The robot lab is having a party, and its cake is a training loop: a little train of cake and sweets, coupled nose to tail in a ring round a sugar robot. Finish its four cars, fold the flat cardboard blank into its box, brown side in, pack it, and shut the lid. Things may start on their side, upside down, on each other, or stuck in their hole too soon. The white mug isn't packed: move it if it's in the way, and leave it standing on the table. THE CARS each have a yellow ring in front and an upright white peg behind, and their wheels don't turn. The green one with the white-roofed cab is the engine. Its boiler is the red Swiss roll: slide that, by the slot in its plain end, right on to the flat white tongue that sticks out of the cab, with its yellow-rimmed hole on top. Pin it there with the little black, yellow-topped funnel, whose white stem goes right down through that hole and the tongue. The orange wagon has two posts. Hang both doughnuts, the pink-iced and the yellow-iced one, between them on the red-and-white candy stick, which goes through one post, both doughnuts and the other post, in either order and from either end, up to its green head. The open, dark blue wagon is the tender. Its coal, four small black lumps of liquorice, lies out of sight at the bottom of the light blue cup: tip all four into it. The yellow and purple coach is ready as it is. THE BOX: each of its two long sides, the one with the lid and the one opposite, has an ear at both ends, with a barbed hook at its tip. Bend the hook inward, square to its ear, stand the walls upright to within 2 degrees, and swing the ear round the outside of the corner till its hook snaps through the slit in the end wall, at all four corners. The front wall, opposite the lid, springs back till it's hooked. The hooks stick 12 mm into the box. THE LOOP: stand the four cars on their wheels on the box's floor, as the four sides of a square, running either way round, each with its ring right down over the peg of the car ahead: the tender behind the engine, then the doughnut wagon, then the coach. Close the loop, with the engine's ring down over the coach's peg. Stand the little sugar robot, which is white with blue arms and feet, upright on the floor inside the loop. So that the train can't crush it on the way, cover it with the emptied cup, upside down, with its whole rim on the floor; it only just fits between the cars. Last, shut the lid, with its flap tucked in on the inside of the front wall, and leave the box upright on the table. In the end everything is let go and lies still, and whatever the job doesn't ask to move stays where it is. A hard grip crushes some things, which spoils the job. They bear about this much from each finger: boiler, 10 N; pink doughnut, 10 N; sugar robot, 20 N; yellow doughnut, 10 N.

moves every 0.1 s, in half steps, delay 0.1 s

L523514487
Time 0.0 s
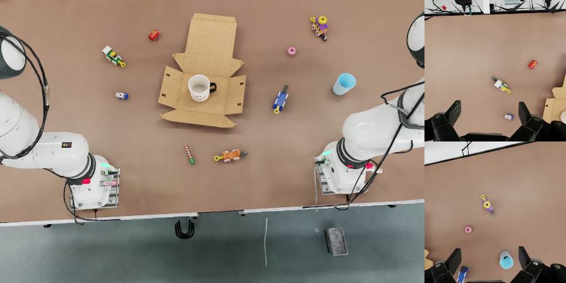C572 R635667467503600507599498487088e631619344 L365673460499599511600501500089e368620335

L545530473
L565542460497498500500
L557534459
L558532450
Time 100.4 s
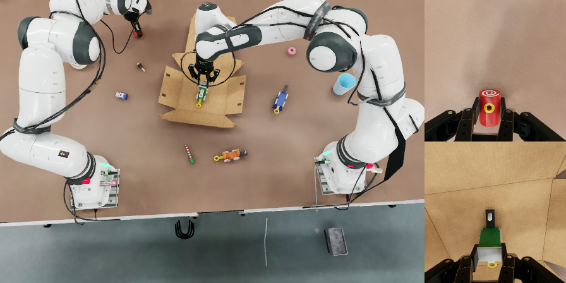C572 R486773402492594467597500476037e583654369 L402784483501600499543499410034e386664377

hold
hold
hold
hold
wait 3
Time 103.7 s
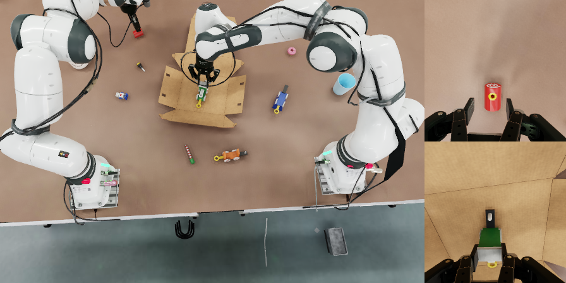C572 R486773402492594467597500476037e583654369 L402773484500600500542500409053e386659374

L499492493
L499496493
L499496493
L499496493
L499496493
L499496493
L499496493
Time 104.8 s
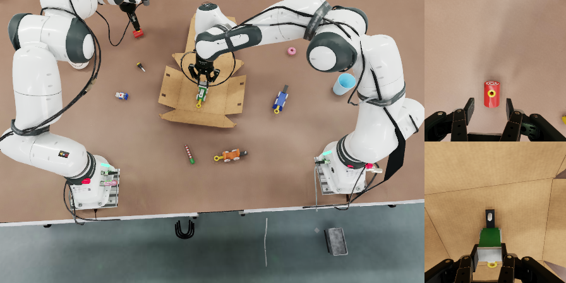C572 R486773402492594467597500476037e583654369 L402771483500600499543499410053e386657373

hold
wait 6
L501520502
L503538500
L503550500
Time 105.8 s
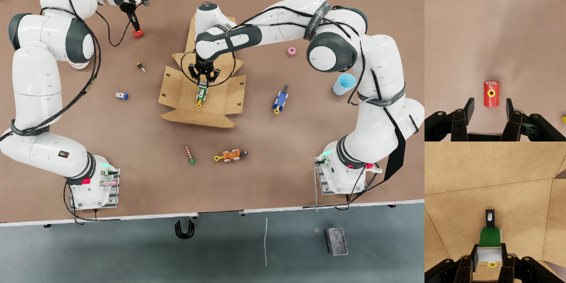C572 R486773402492594467597500476037e583654369 L402771482500600500543499410053e386657373

L501548502
L501546504
L501538507
L501534507
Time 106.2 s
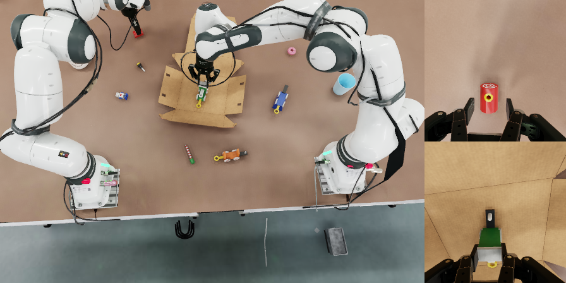C572 R486773402492594467597500476037e583654369 L402776482500600499543499409053e386659374

L502530509
L502524509
L500524510
L500526510
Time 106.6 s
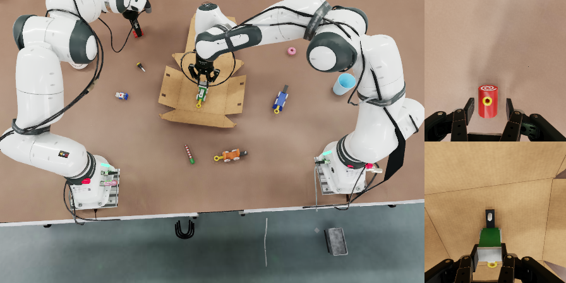C572 R486773402492594467597500476037e583654369 L402780481500600499542499409053e386660375

L500528510
L500524510
L500518510
L501514512
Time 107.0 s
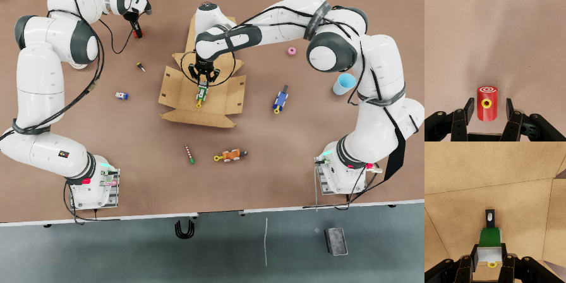C572 R486773402492594467597500476037e583654369 L402782481500600499542500409053e386661375

L501510512
L501510512
L501510512
L501510512
L500508510
L500506510
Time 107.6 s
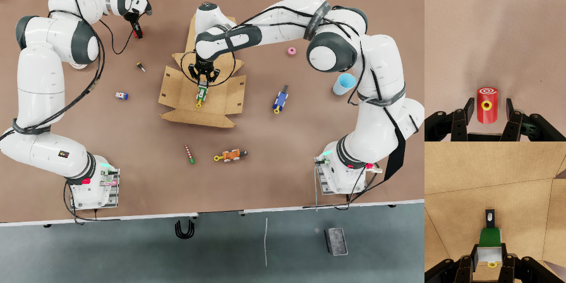C572 R486773402492594467597500476037e583654369 L402783481500600500542500409053e386662376

L499502506
hold
hold
L500496497
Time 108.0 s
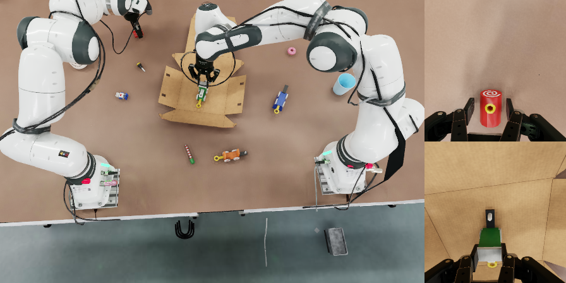C572 R486773402492594467597500476037e583654369 L402784483500600500543500410053e386663377

L502498496
L502498496
L499498496
L499498496
L499498496
L499498496
L499498496
L499498496500498500481
L498498497500498500481
L499498498500498500482
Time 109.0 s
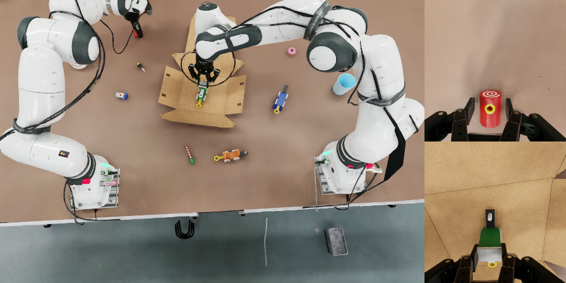C572 R486773402492594467597500476037e583654369 L402784483501600500543500410044e386663377

hold
hold
hold
hold
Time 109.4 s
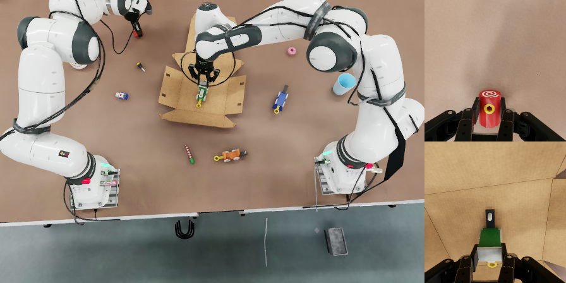C572 R486773402492594467597500476037e583654369 L402784483501600500543500410034e386663377

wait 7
L499500496
hold
hold
hold
hold
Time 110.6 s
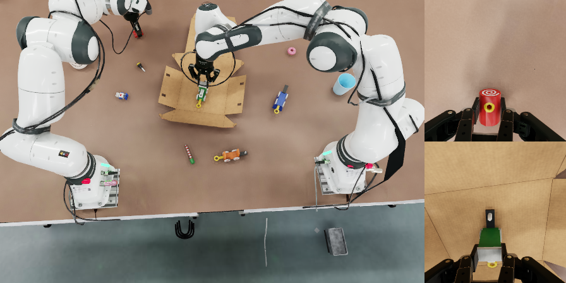C572 R486773402492594467597500476037e583654369 L402784482500600500544500410034e386663376

hold
L503470500
L503440500
L503444500
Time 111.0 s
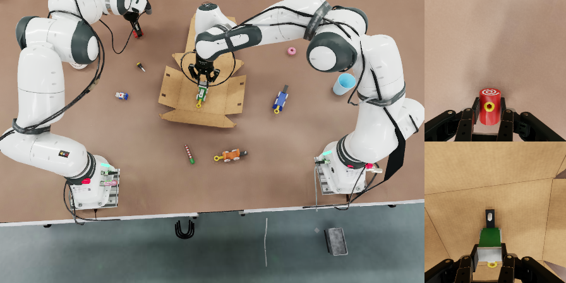C572 R486773402492594467597500476037e583654369 L402782483501600500544500410034e386662376

L500458497
L499482496
L499500496
L499508498
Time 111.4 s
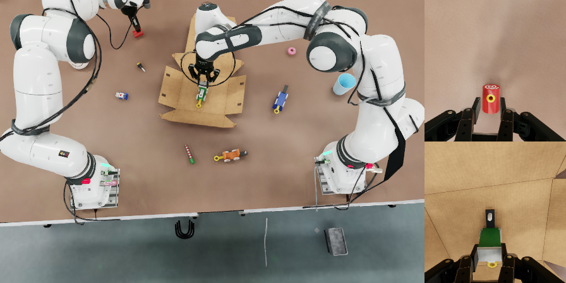C572 R486773402492594467597500476037e583654369 L402775483501600500544500410034e385659374

L500506500
L500504503
L501502504
L501502504
L501502504
L501502504
L499502506
L498502504
L498502504
L498502504
L499502506
L499482506501500502519
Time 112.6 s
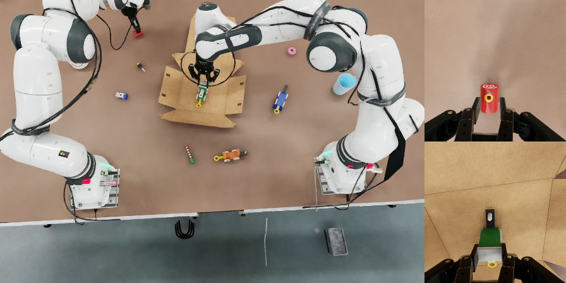C572 R486773402492594467597500476037e583654369 L402776482501600500544499410034e386658374

L499462506501500502519
L500462503500500500518
L499468498
L498478494
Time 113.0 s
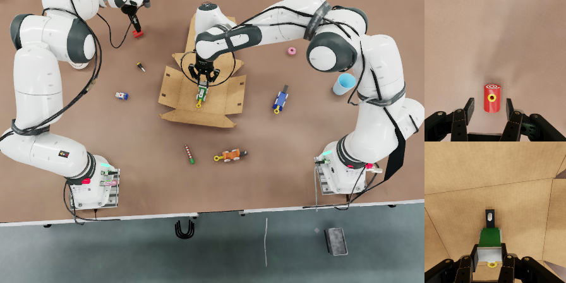C572 R486773402492594467597500476037e583654369 L402774483501600501543500410053e386658374

L498484491
L498488491
L498488491
L498488491
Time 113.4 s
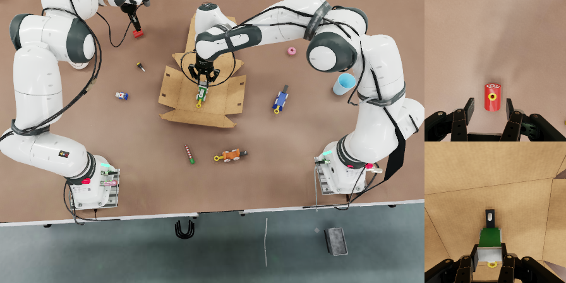C572 R486773402492594467597500476037e583654369 L402773483501600500543500410053e386658374

L498490494
L498494494
L498498494
L498502494
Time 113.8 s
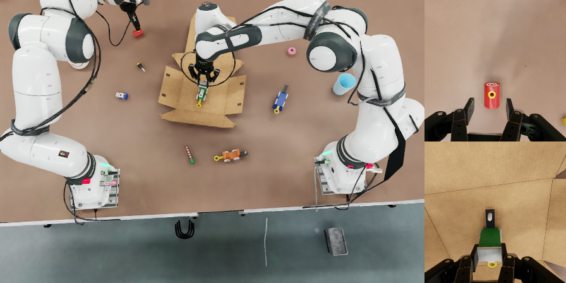C572 R486773402492594467597500476037e583654369 L402771483501600500543500410053e385657374

L498504494
L499504496
hold
hold
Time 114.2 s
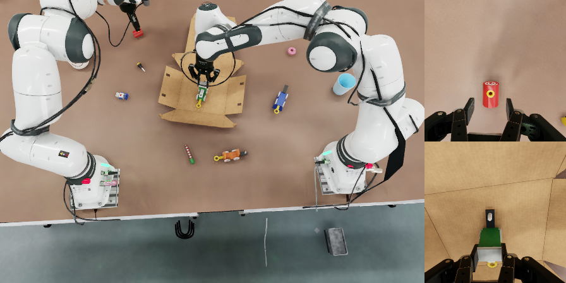C572 R486773402492594467597500476037e583654369 L402771482500600499544499410053e385657373

hold
hold
L502500503
L502500503
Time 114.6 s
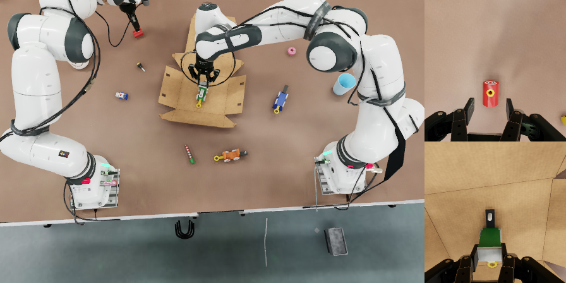C572 R486773402492594467597500476037e583654369 L402771482500600499544499410053e385657373

hold
hold
hold
hold
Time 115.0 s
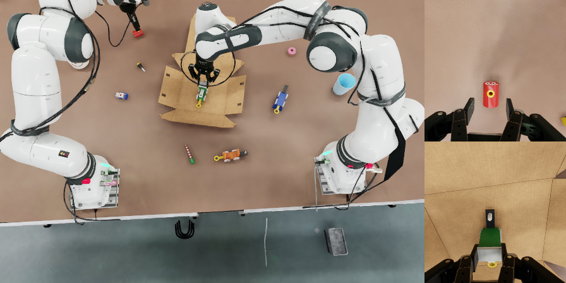C572 R486773402492594467597500476037e583654369 L402771482501600500544499410053e385657373

L500522500
L500538500
L498548501
L499546506
L499544508
L500540510
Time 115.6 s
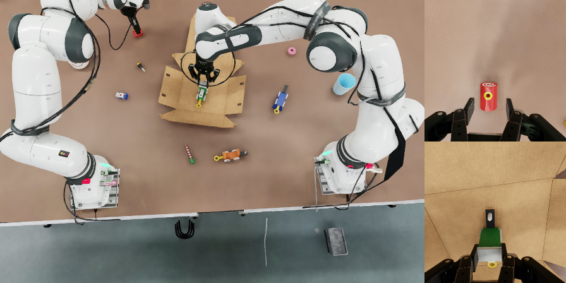C572 R486773402492594467597500476037e583654369 L402776481501600500544499410053e385658374

L501536512
L501532512
L501526512
L500526513
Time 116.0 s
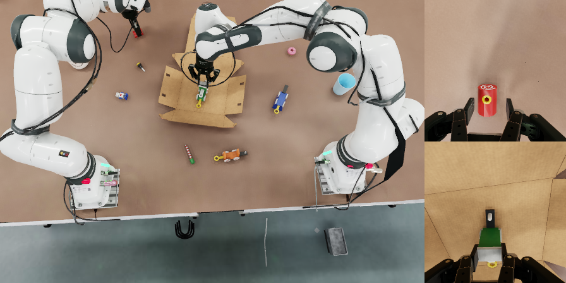C572 R486773402492594467597500476037e583654369 L402779481501600499544499410053e385659375

L500526513
L500528513
L501526514
L501520514
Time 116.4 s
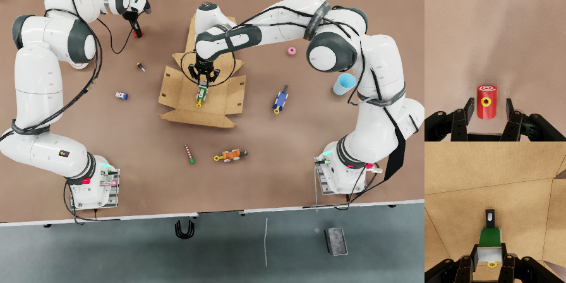C572 R486773402492594467597500476037e583654369 L402781481501600499544499410053e385660375

L501516514
L501512514
L501512514
L501512514
L501510514
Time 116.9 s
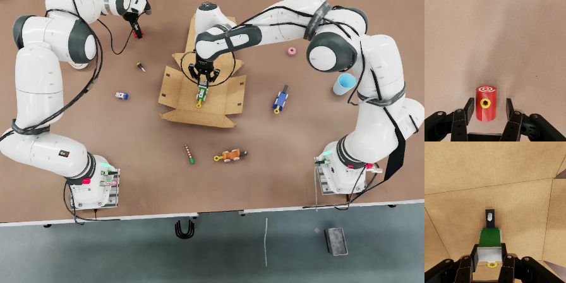C572 R486773402492594467597500476037e583654369 L402782481501600499544499410053e385661376

L501508514
L500506510
L501502504
hold
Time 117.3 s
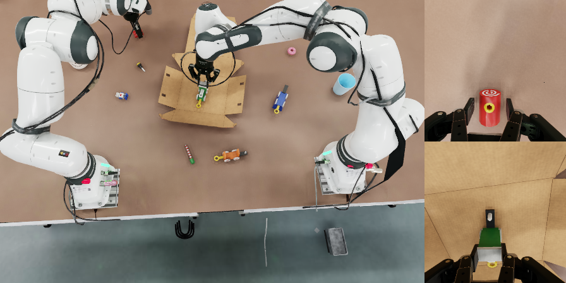C572 R486773402492594467597500476037e583654369 L402784483501600500544500410053e385663377

L500496497
L499496496
L501496494
L499498493
L499498496
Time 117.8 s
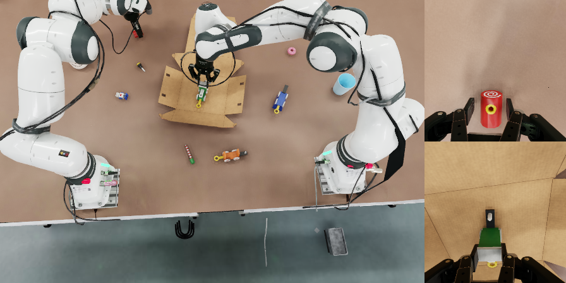C572 R486773402492594467597500476037e583654369 L402784483501600500544500410053e385664377

L499496496
L499496496
L500496497
L500496497
L500496497500500500481
L500496497500500500481
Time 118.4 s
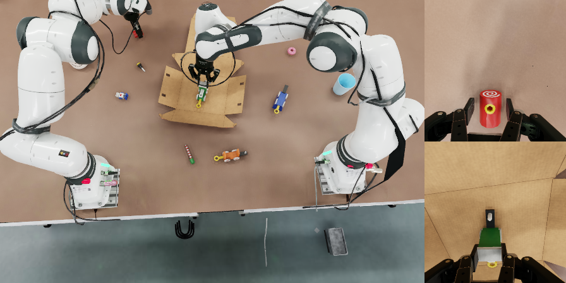C572 R486773402492594467597500476037e583654369 L402784483501600500544499410053e385664377

L500496497500500500481
hold
hold
hold
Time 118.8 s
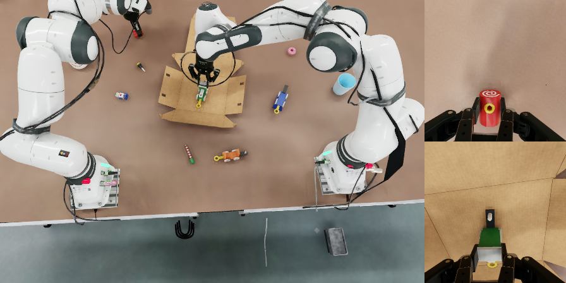C572 R486773402492594467597500476037e583654369 L402784483501600500544500410034e385663377

hold
L499502496
L499502496
hold
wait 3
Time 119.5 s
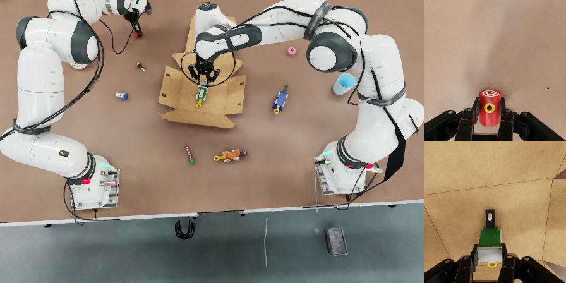C572 R486773402492594467597500476037e583654369 L402784483501600500544499410034e385663377

hold
hold
hold
L501500504
L501500504
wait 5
L501472502
L501442502
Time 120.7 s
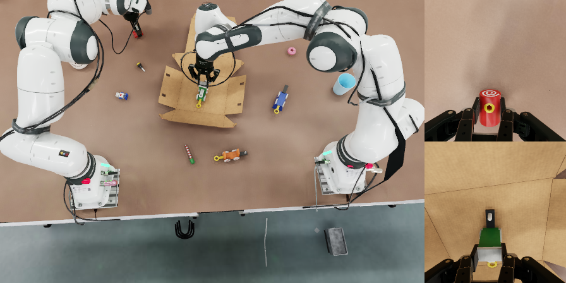C572 R486773402492594467597500476037e583654369 L402784482501600500544499410034e385663377

L500444500
L499456496
L497478490
L496496488
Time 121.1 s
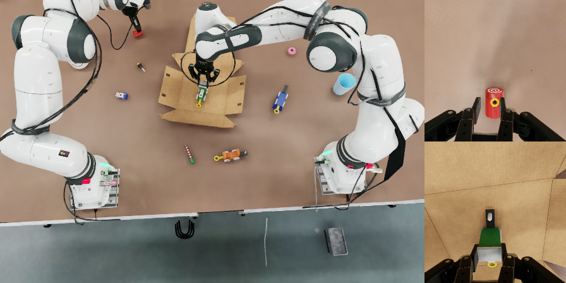C572 R486773402492594467597500476037e583654369 L402776484502600502544501410034e385660375

L496504488
L496504488
L497500492
L498498497
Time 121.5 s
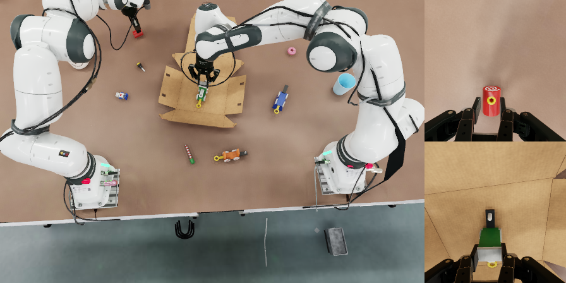C572 R486773402492594467597500476037e583654369 L402777483501600501544500410034e385659375

L497496500
L498496501
L497496502
L497496502
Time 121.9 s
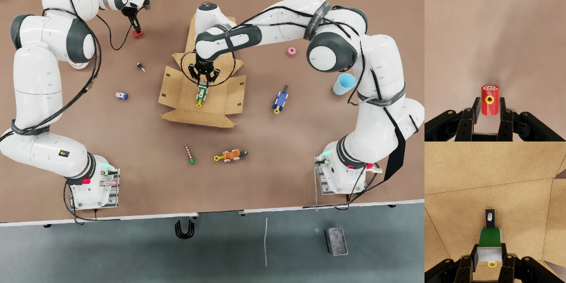C572 R486773402492594467597500476037e583654369 L402777482501600500544499410034e385659375

hold
hold
hold
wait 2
L501502502500498500515
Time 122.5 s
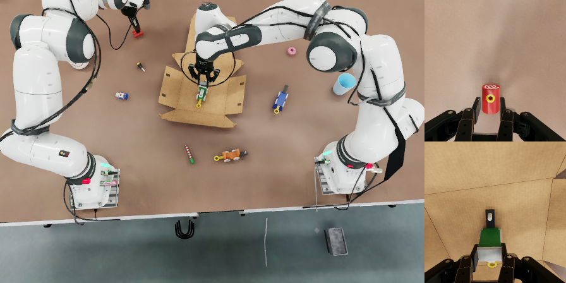C572 R486773402492594467597500476037e583654369 L402776482501600500543499410034e385659375

L501502502500498500515
L501502502500498500513
hold
hold
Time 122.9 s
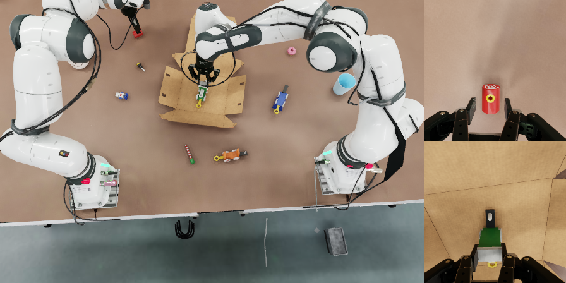C572 R486773402492594467597500476037e583654369 L402776482501600500544499410048e385659375

hold
hold
hold
hold
hold
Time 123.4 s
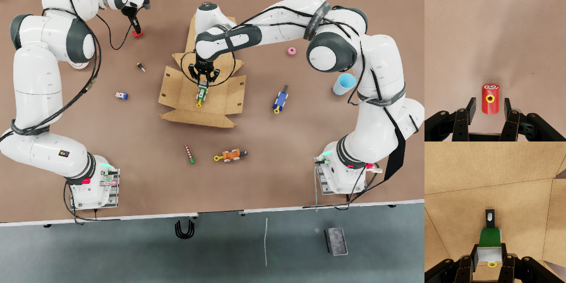C572 R486773402492594467597500476037e583654369 L402776482501600500544499410048e385659375

L505512504
L508524504
L509532505
L509538508
L507530512
L504526515
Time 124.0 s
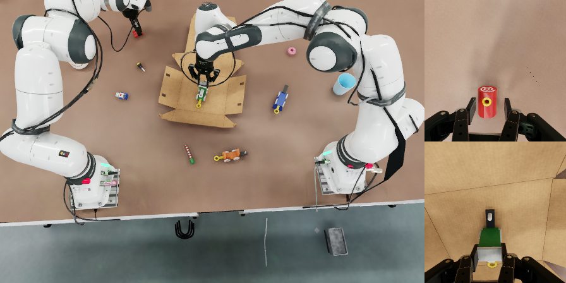C572 R486773402492594467597500476037e583654369 L403779481500600498544498410048e386660375

L505524516
L504520515
L504522515
L504524515
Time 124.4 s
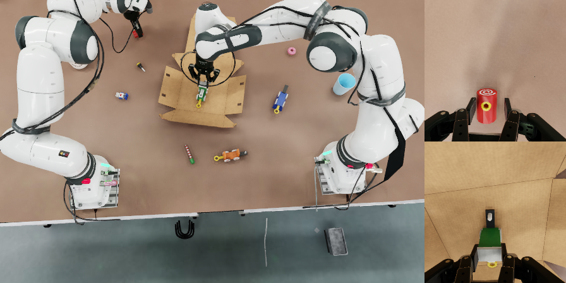C572 R486773402492594467597500476037e583654369 L403782481500600498544498410048e386662376

L504522515
L504518515
L504514515
L504510515
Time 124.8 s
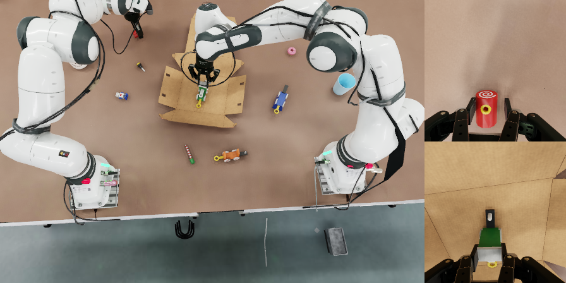C572 R486773402492594467597500476037e583654369 L403784481500600498544498410048e386663377

L505506514
L504506512
L504506512
L503508510
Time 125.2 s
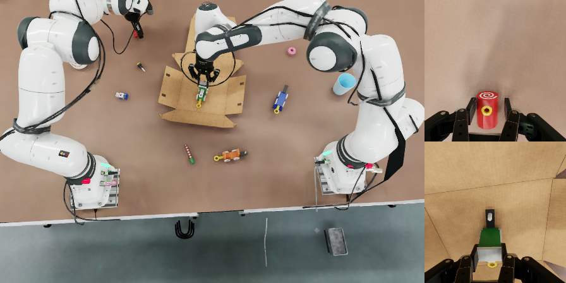C572 R486773402492594467597500476037e583654369 L403784482500600499544499410048e386664377

L503506508
L504504505
hold
hold
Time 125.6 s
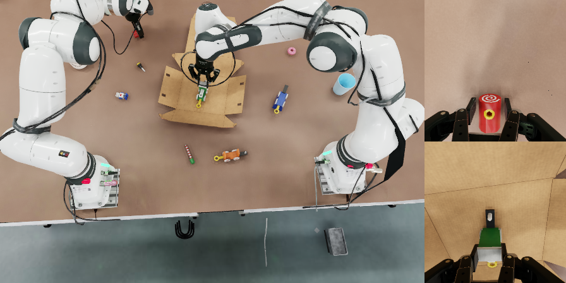C572 R486773402492594467597500476037e583654369 L403785483500600500544500410048e386665377

hold
hold
hold
L498498497500498500486
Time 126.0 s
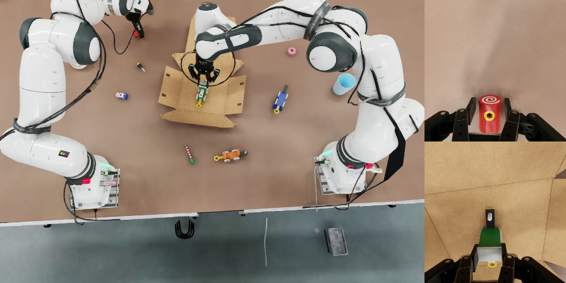C572 R486773402492594467597500476037e583654369 L403785483500600500544500410048e386665377

L498498497500498500486
L499498498500498500487
hold
hold
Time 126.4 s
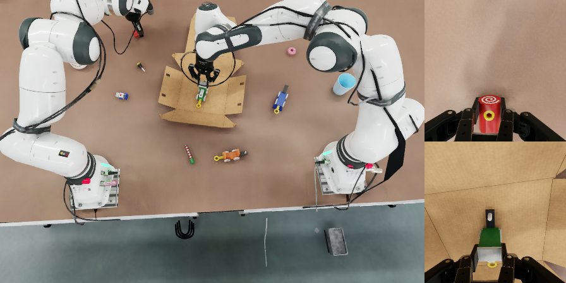C572 R486773402492594467597500476037e583654369 L403785484501600500545500411034e386665377

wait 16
L499500496
L499500496
hold
hold
hold
hold
